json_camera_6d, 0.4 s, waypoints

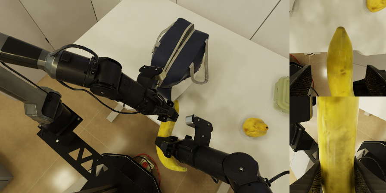R 57 131 518, -59 -7 80, 75 31 58, 37. L 56 46 511, 62 38 69, 67 22 -71, 65. Camera 657, 0 -41 -91
{"right": {"position": [0.057, 0.131, 0.518], "rotation": [0.288, -0.949, 0.128, 0.753, 0.307, 0.581], "gripper": 0.037}, "left": {"position": [0.056, 0.046, 0.511], "rotation": [0.423, -0.898, 0.123, 0.665, 0.216, -0.715], "gripper": 0.065}}

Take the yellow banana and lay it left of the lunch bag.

{"right": {"position": [0.057, 0.132, 0.518], "rotation": [0.288, -0.949, 0.129, 0.753, 0.308, 0.581], "gripper": 0.031}, "left": {"position": [0.071, 0.055, 0.525], "rotation": [0.435, -0.892, 0.119, 0.658, 0.225, -0.719], "gripper": 0.058}}
